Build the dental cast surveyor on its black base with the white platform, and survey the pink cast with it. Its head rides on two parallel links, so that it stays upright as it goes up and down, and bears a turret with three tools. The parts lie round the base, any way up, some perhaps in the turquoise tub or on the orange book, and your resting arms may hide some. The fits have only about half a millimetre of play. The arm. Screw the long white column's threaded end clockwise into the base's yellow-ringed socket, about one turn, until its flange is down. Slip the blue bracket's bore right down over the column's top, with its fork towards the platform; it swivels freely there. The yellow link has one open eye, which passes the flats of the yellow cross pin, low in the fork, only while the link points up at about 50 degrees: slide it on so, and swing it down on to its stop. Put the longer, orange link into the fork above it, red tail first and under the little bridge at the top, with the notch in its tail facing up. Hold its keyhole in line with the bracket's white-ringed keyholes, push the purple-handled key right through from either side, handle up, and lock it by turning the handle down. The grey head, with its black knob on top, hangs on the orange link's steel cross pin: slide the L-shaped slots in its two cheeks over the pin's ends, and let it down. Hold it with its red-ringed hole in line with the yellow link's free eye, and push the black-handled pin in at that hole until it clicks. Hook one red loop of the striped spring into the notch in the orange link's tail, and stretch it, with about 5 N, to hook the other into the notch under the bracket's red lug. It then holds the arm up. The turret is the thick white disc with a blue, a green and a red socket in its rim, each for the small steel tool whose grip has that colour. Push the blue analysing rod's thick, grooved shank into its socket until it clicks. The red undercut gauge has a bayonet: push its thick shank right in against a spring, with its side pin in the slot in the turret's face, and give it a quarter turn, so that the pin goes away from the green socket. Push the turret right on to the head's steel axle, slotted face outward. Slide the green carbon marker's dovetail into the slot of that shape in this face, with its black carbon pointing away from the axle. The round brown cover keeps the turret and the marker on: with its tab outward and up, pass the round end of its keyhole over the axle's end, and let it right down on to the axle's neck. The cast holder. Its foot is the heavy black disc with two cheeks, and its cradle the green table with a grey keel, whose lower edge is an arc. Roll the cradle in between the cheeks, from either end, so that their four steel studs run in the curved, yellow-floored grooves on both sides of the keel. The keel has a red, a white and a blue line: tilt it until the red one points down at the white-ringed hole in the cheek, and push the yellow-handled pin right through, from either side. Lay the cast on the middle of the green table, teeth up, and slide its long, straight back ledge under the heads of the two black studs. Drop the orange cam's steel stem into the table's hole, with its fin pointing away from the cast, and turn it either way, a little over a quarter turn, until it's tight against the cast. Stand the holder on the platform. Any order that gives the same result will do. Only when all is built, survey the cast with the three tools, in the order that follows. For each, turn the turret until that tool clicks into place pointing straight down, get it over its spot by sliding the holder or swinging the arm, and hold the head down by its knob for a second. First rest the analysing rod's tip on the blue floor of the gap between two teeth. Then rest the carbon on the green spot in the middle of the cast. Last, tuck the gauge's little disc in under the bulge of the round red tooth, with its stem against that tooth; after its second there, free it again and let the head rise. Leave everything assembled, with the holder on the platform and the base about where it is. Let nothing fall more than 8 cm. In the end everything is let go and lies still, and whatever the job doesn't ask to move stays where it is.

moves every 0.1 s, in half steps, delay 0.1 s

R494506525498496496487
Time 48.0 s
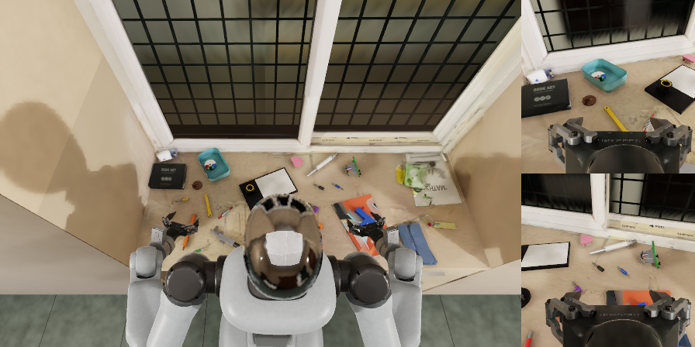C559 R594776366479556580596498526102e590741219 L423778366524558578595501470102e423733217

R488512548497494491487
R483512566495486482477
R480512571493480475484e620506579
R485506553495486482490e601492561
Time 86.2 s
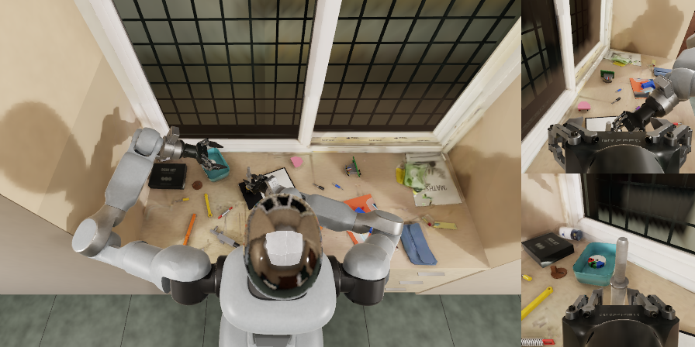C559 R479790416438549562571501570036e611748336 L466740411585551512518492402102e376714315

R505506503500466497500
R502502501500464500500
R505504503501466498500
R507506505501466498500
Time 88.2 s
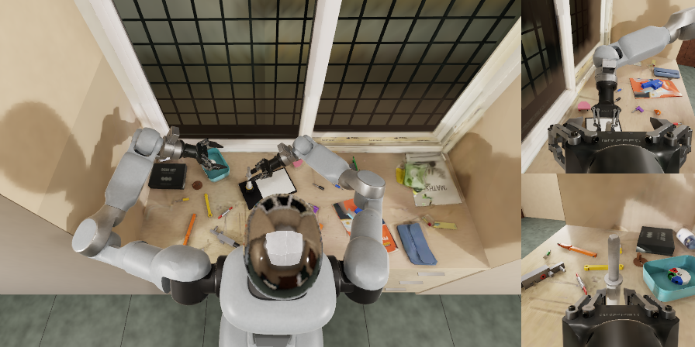C559 R481790412416549478474500597025e593727362 L466740411585551512518491402102e376714315

R497502498500500500491
R497502498500500500491
R495502497500500500491
R497502498499500502495
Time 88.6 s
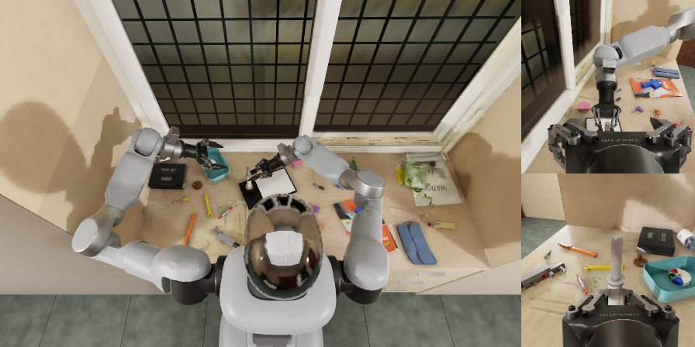C559 R481790412416549478474500597020e593727362 L466740411585551512518491402102e376714315

R497502498499500502495
R496502499500516500495
R494502501500534500506
R497502498500540500500
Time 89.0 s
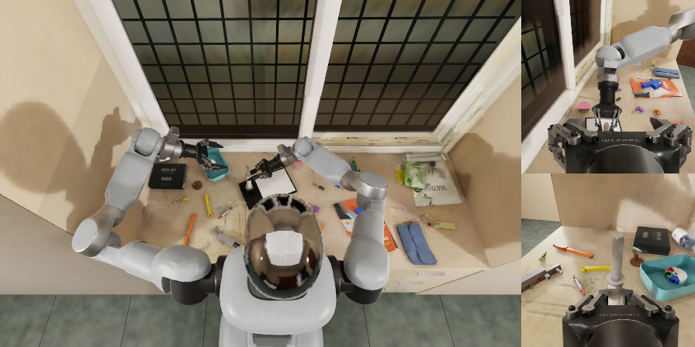C559 R480790413414549484482500598020e597728360 L466740411585551512518491402102e376714315

R499502494499538502500
R498502496499538502500e551538445
R500502497500538500500e542542444
R498500496500540500500
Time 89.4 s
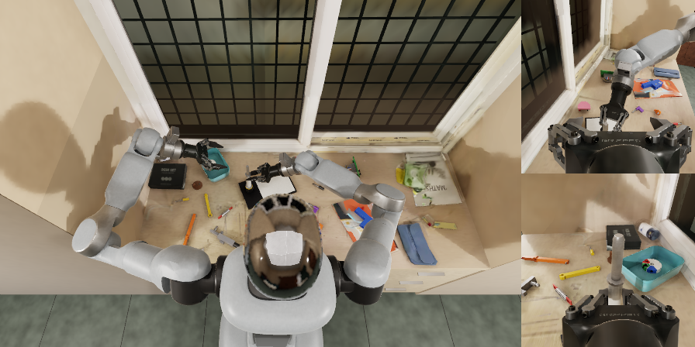C559 R480790414414549509511500599020e609733350 L466740411585551512518491402102e376714315

R500500497499540502500
R500502497499538502500
R500502497500538500500
R501502498500540500500
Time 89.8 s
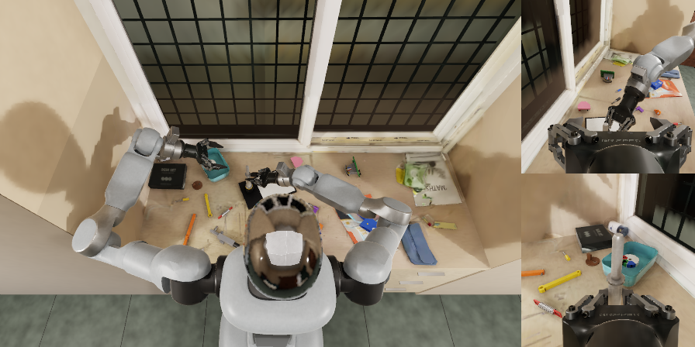C559 R479791416419549531535500594020e614739342 L466740411585551512518491402102e376714315

R502500497499540502500
R501500498499538502500
R500502497500538500500
R500502497500540500500
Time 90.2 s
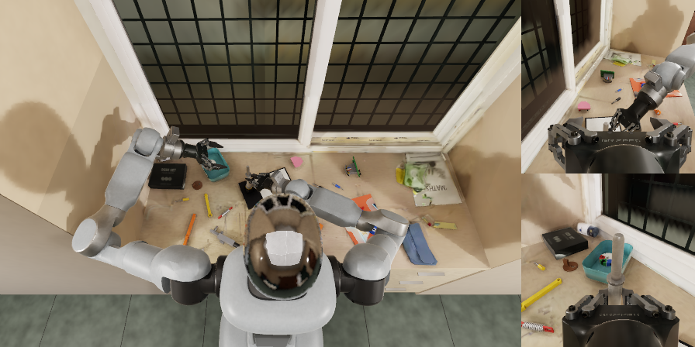C559 R480791417433549555563500577020e612749333 L466740411585551512518491402102e376714315

R500500497499540502500
R498502499499538502500
R498502499499538502500e444542485
R501502498499540502500e436538490
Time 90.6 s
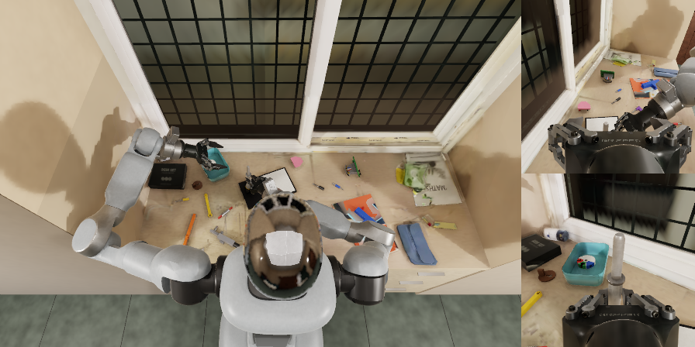C559 R481791418451549572583500556020e602759328 L466740411585551512518491402102e376714315

R501502498500540500500
R500502500498540499500
R500502500497540500500
R498502499499524502500e452514498
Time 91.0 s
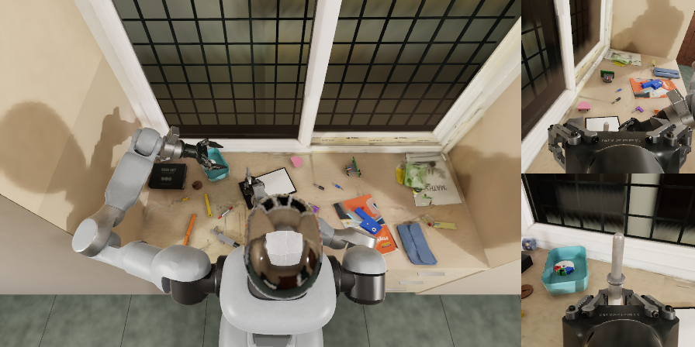C559 R481791419471549582594500533020e590766325 L466740411585551512518491402102e376714315

R498502499500506500500e490500508
hold
hold
hold
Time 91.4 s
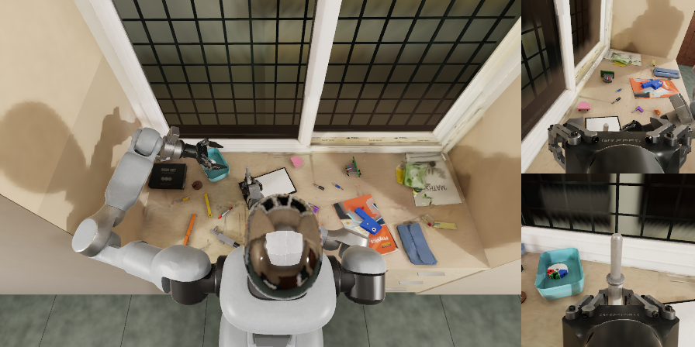C559 R481791419479549584597500524020e584768325 L466740411585551512518491402102e376714315

hold
R501500498500500500517
R500500500500500500517
R498500499500500500513
hold
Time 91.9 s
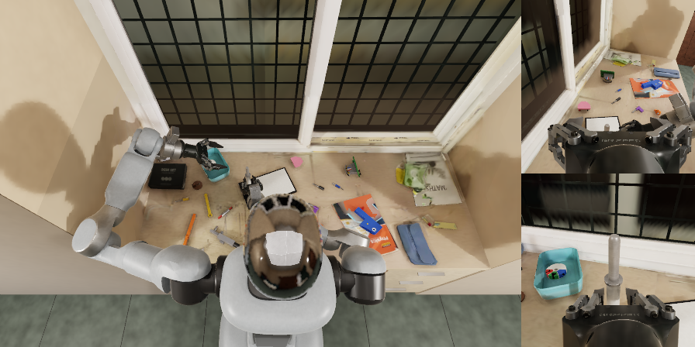C559 R482791420479549585597500524033e584768325 L466740411585551512518491402102e376714315

R497500498
R497500498
R497502498
R495500497500484503500
R494500498503468502500
R506500502504464501500
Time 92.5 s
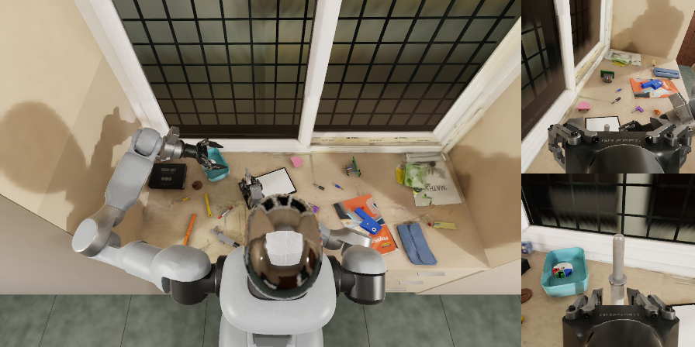C559 R480791419472549583595501532036e588766326 L466740411585551512518491402102e376714315

R502498501504464501500
R500496500504464501500
R502498501504464501500
R503498502503464502500
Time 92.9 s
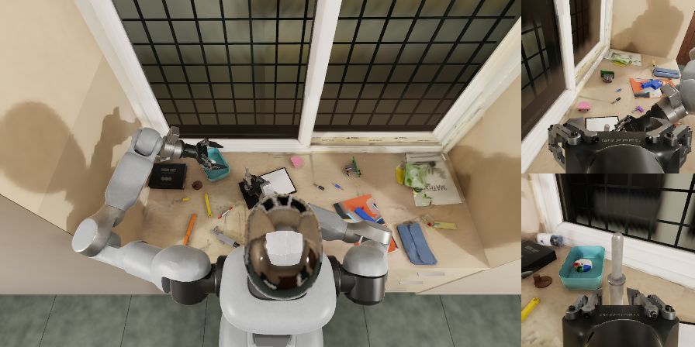C559 R480791418453546575585501553036e602758329 L466740411585551512518491402102e376714315

R503502502503464502500
R505502503504464501500
R506504502504464501500
R507502505503466502500
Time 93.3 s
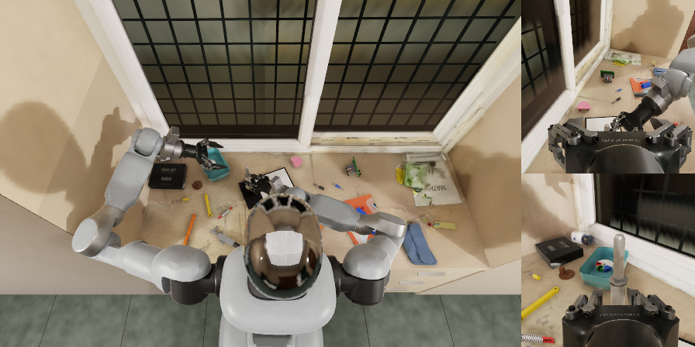C559 R478790416430543558564501577036e613748333 L466740411585551512518491402102e376714315

R507504505503466502500
R504504505503464502500
R507506507502466501500
R507506507502466501500
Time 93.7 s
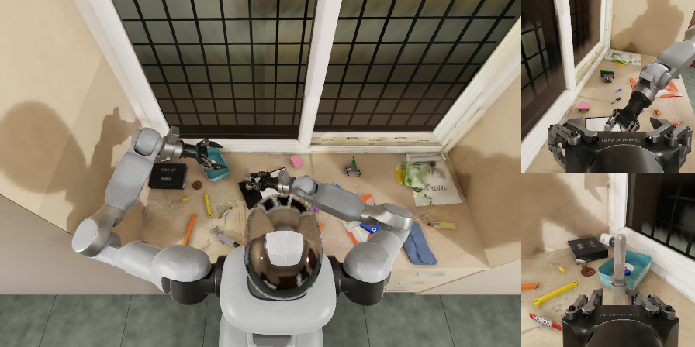C559 R479790415416539538541500591036e615741338 L466740411585551512518491402102e376714315

R500502503502464504500e477492530
R499502504502464504500e467496530
R500502507499466504500
R500500507500466503500
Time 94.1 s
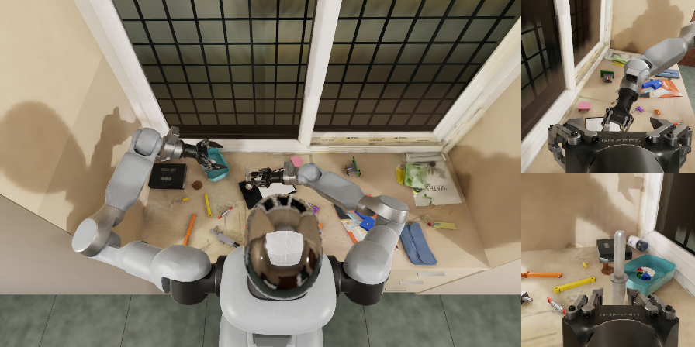C559 R480790413409537517518500598036e612739343 L466740411585551512518491402102e376714315

R501502506500464503500
R501504506500464503500
R501504508499466504500
R500504510499482502495
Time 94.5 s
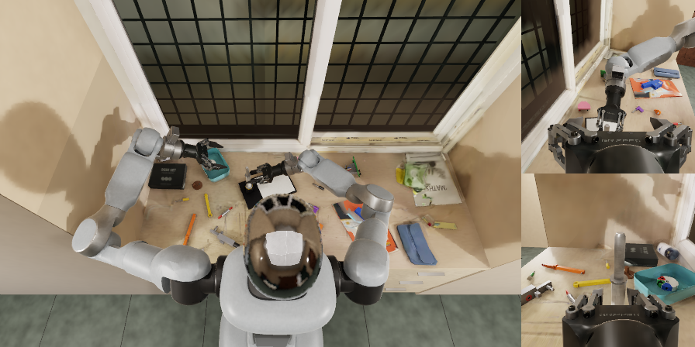C559 R480790412406534491491500600036e601736353 L466740411585551512518491402102e376714315

R499506512500498500495
R500504500500500500495
R498502496500500500495
R500502497500500500495
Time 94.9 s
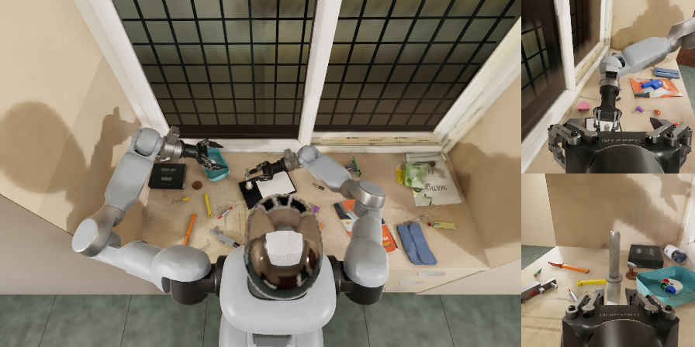C559 R481790413407533484483500599031e594736356 L466740411585551512518491402102e376714315

R498500496500498500495
R500502497498498499495
R500502497498500499495
R497500498499500502495
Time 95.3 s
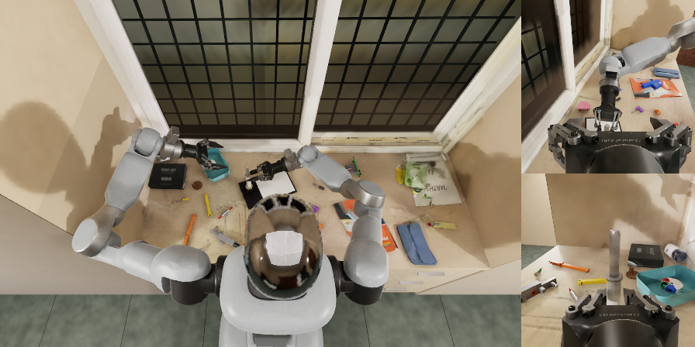C559 R481790413407534484483500599024e594736356 L466740411585551512518491402102e376714315

R497498498499500502495
R498500499500500500495
R497500498500500500495
R497500498500500500495
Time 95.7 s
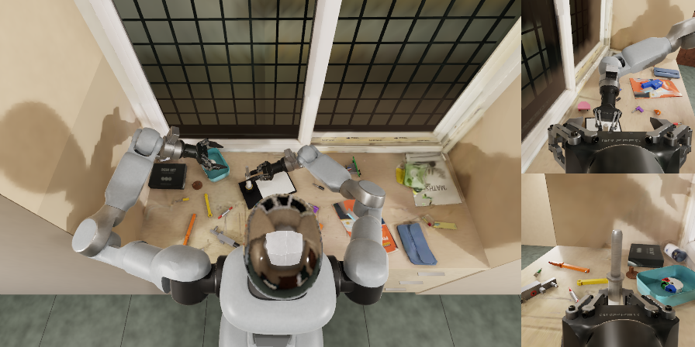C559 R481790413407534484483500599021e594736356 L466740411585551512518491402102e376714315

R498498499500500500495
R497498500500516500508
R498500503500532500500
R500498497500536503500e570530439
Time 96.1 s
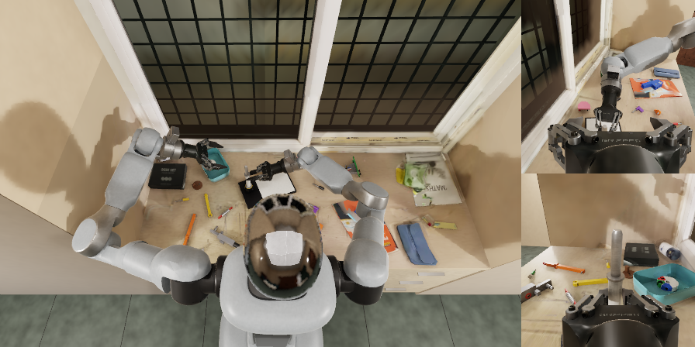C559 R480790414406534492491500600020e598737354 L466740411585551512518491402102e376714315

R501498496500536503500e559534436
R501498496499538502500
R501500496500538500500
R501500498500538500500
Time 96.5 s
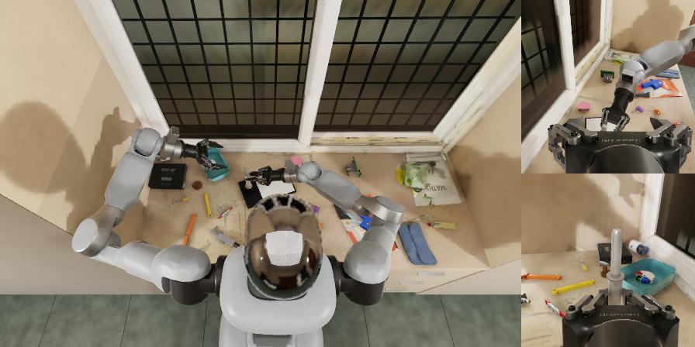C559 R479790415408534518519500598021e610742342 L466740411585551512518491402102e376714315

R501500498499538502500
R501500498499538502500
R503500500500540500500
R504498498500540500500e492546448
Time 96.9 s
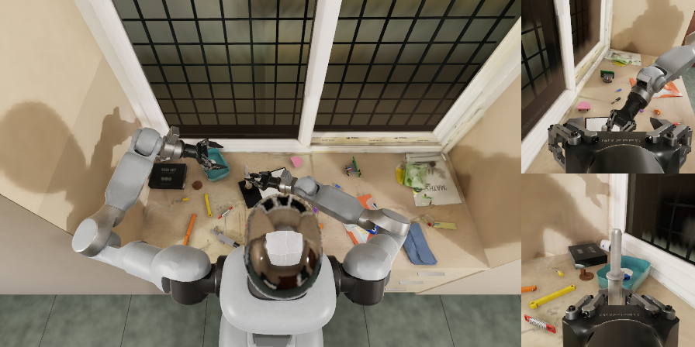C559 R479791417416533543546500589021e613748333 L466740411585551512518491402102e376714315

R504498498499538502500e482550449
R500498500498538503500
R500498500499538502500
R502498501500540500500
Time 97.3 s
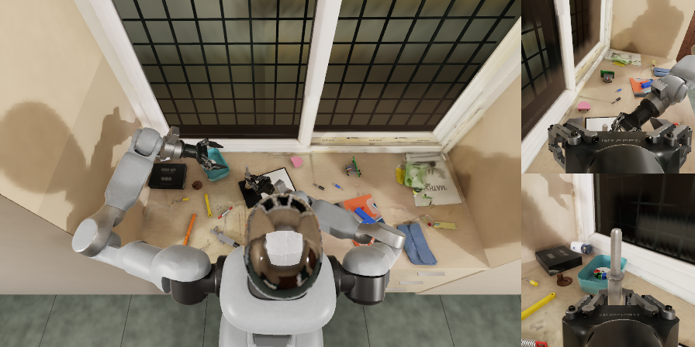C559 R480791417429534562566500575021e611755325 L466740411585551512518491402102e376714315

R502498501500540500500
R502498501500538503508
R502498504500538503500
R504498505499540502500e420548461
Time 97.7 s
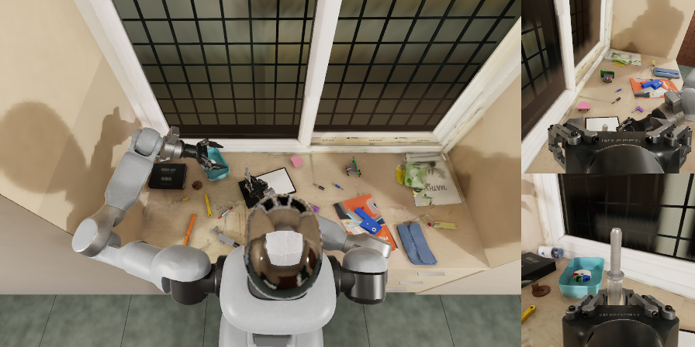C559 R480791418452533581586500551022e599765318 L466740411585551512518491402102e376714315

R504500505499540502500e411544463
R505500503499540502500
R505502503500540500500
R503502502500524500500
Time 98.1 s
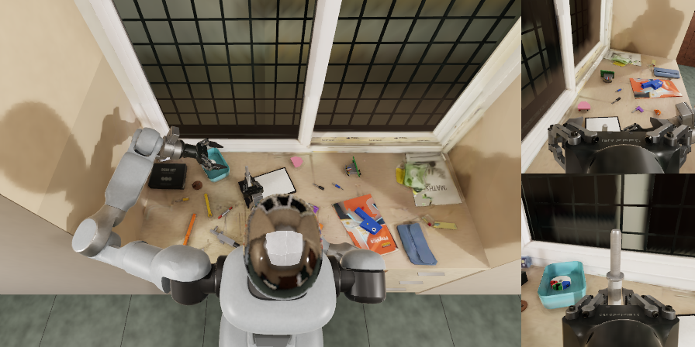C559 R481790419477533591597500525021e584773312 L466740411585551512518491402102e376714315

R503504502499508502500
R503502502
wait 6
R502500501
R500498500
hold
Re506496509
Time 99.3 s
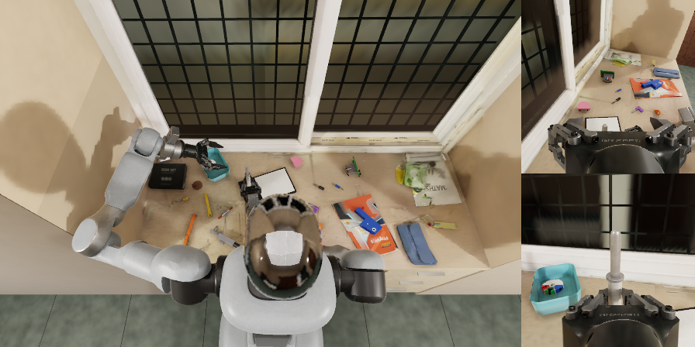C559 R481790420483534593598500518020e578775310 L466740411585551512518491402102e376714315

R500498500500500500515e508496510
R500498500502498501515
R498498499502498501511
R494500498
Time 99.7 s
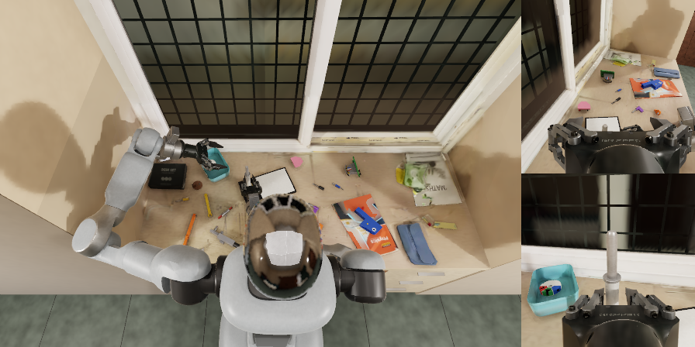C559 R482790421484533593599501517032e578774312 L466740411585551512518491402102e376714315

R492498497
R492498497
R491498496
R491498496
R491498496
R492498497
R492498497
R495498497
R495498497
R495498497
R495498497
R495498497
R497500498
hold
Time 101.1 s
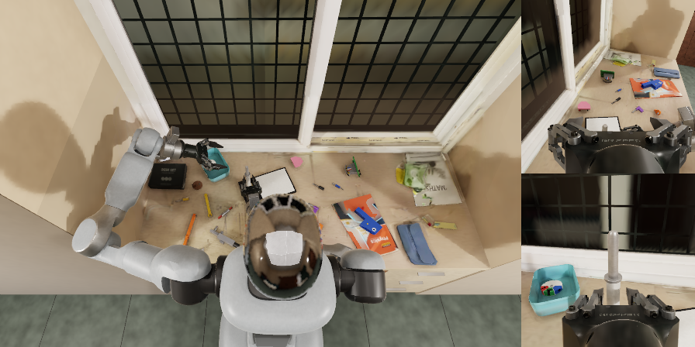C559 R481790420483533593598501518035e579774311 L466740411585551512518491402102e376714315

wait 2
R504500476496496499500
R509502452492494497500
R511502439492492497500
R510502436491490499500
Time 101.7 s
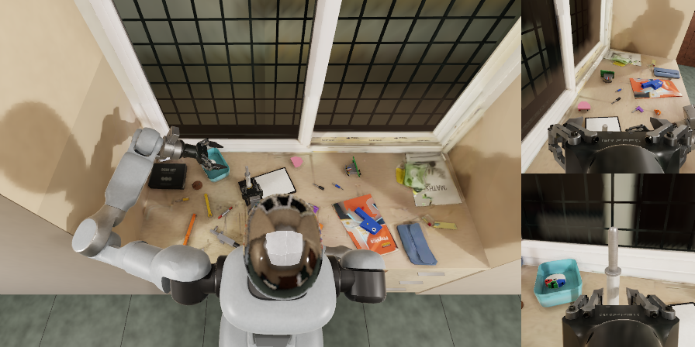C559 R482790414480536591598500521035e582774309 L466740411585551512518491402102e376714315

R516502438491490499500
R518502442491492499500
R524506451491492499500
R526508462492492497500e551484497
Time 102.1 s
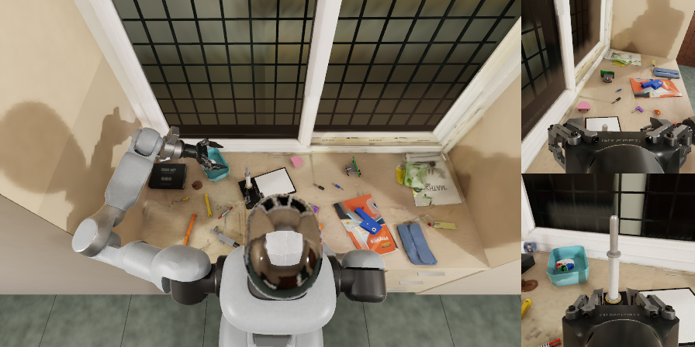C559 R485792403475542587596501527035e590773304 L466740411585551512518491402102e376714315

R527506472494494498500e547482503
R516500487
R512500489498496499500
R510502485
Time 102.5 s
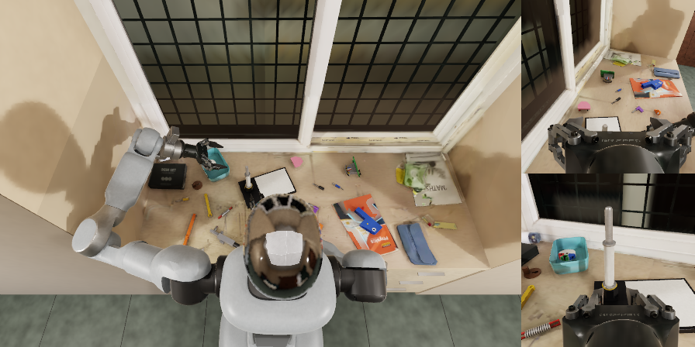C559 R490793398472546584595501531035e598771303 L466740411585551512518491402102e376714315

R513504485497496498500
R509504487
R510502490497498500500e519488511
R509502491e520488514
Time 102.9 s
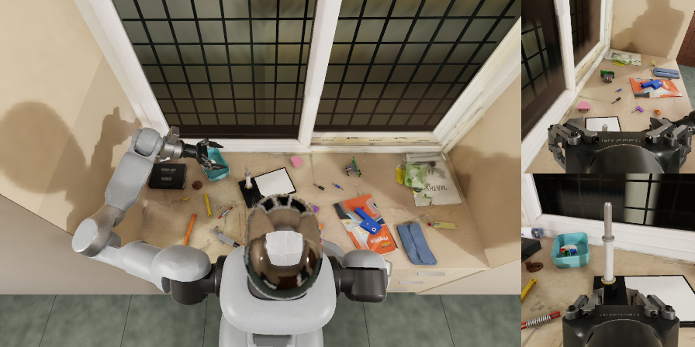C559 R492794395471547583594500533035e601769302 L466740411585551512518491402102e376714315

R510500492498498499500
R509502491
R505500496
hold
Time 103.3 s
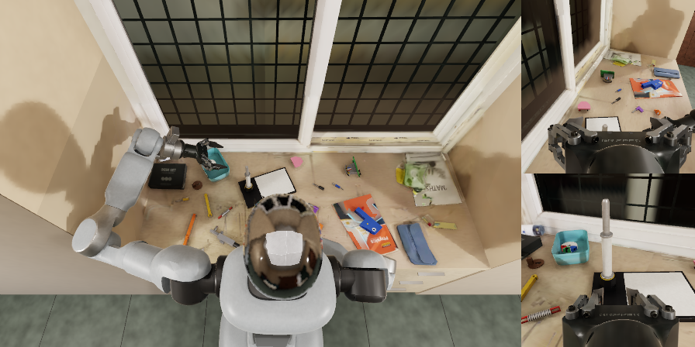C559 R493794394470549582594501534035e605768304 L466740411585551512518491402102e376714315

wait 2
R497490518500490500500
R495480538500480500500
R507470553501472498500
R508472547501466498500
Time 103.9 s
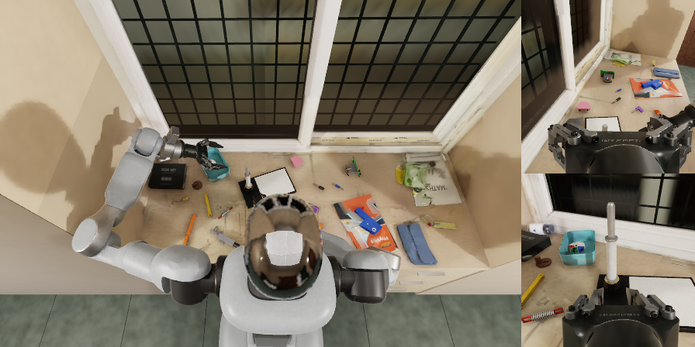C559 R491793397461550577590502544035e609763308 L466740411585551512518491402102e376714315

R513474544504466498500
R513478541504466498500e560426554
R514484539502466497505e551426553
R514484539502466497505
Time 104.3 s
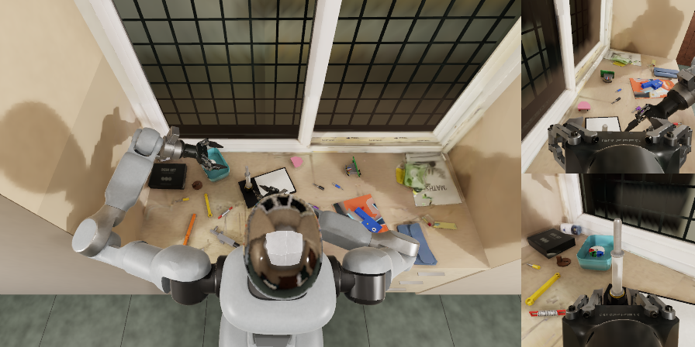C559 R491788401443549566577502564035e620753317 L466740411585551512518491402102e376714315

R511486537501466498500
R510488538504466498500
R510490538504466498500
R506494536501466498500
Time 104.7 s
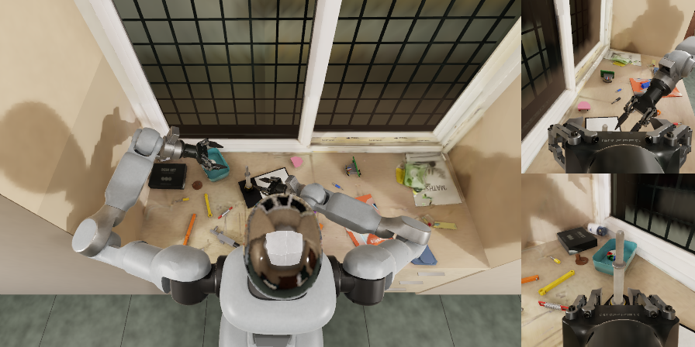C559 R491785406427549549556501583039e626741325 L466740411585551512518491402102e376714315

R504496539501466498500
R497496539502466497500
R476510537501478498500
R464520534501490498500
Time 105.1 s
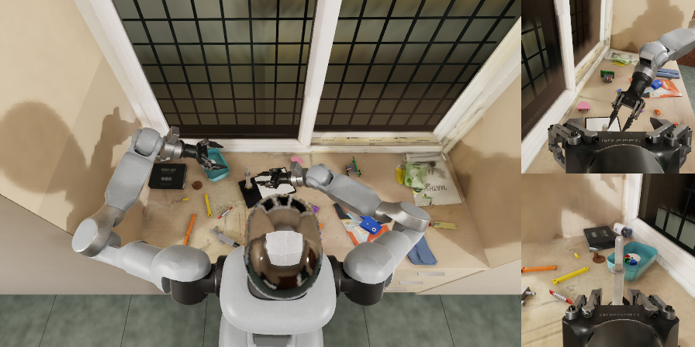C559 R491784411417549527531501595039e623734336 L466740411585551512518491402102e376714315

R459524517500492500500
R467516516
R476516513
R478514507
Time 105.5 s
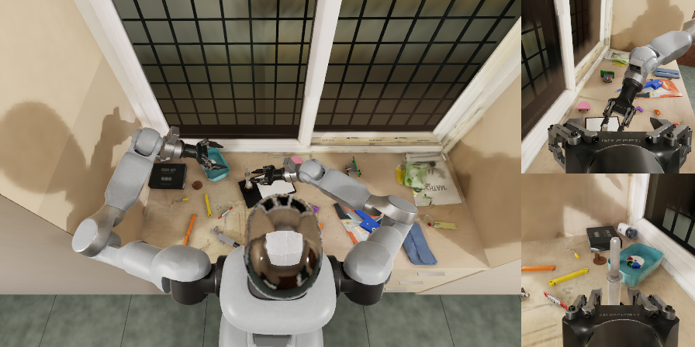C559 R484787414416549523526500597039e616736342 L466740411585551512518491402102e376714315

R483510507
R485508507
R488508506
R487508505
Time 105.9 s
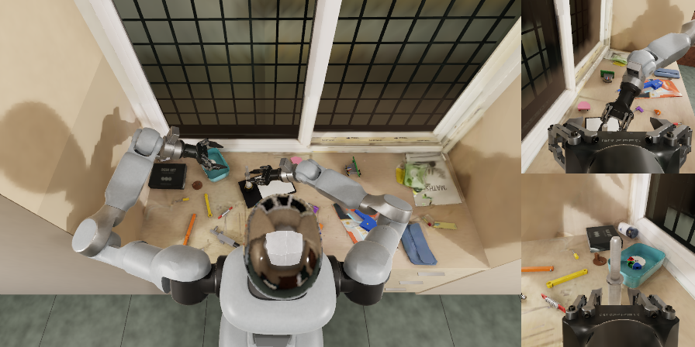C559 R481789415416549522526500597039e614737343 L466740411585551512518491402102e376714315

R487508505
R487506505
R492504504
R496502502
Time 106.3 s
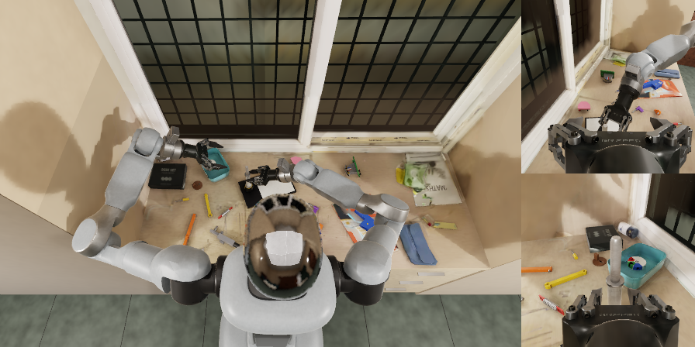C559 R479790416416549522526500597039e612738344 L466740411585551512518491402102e376714315

hold
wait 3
R500500500500500500495
R500500500500500500495
R500500500500500500491
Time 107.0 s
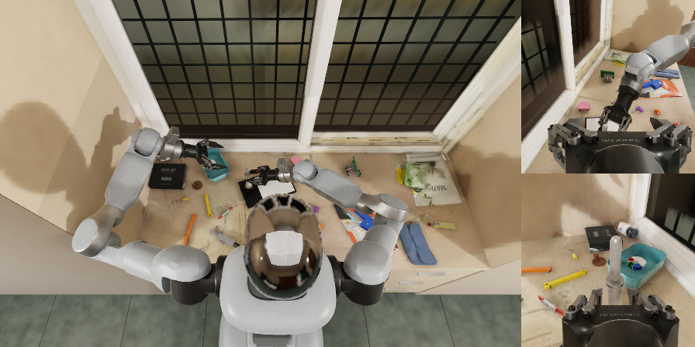C559 R478791416416549523526500597037e611738345 L466740411585551512518491402102e376714315

R500500500500500500491
R500500500500500500491
R500500500500500500491
R500500500500500500491
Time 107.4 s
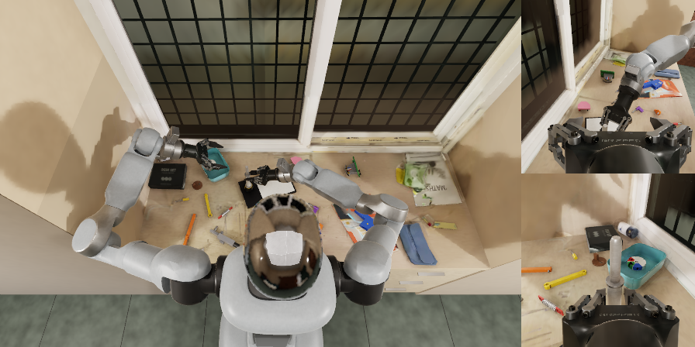C559 R478791416416549523526500597026e611738345 L466740411585551512518491402102e376714315

R500500500500500500491
R502500501500500500491
R502500501500500500495
R502500501500500500495
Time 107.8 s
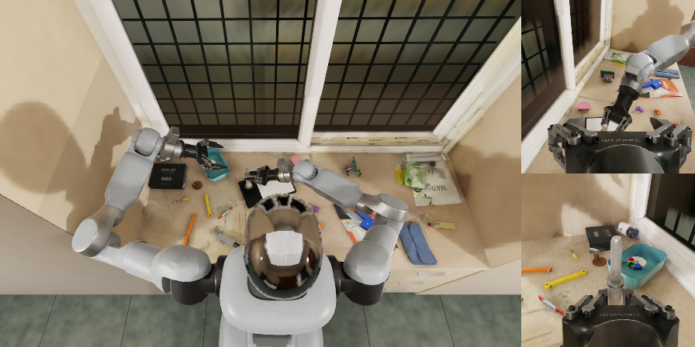C559 R478791416416549523526500597021e611738344 L466740411585551512518491402102e376714315

R502500504500516500495
R502502504501530498506
R504502501500536500500
R504500501498536499500
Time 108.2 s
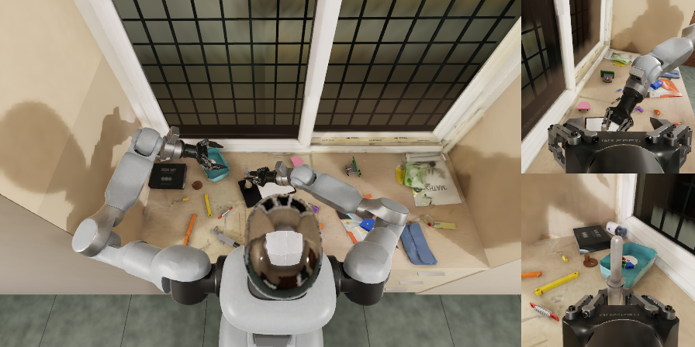C559 R478791417420549534539500592021e612742341 L466740411585551512518491402102e376714315

R504500501498538499500
R503498500500538500500
R503498500502536501500
R502498501500536500506
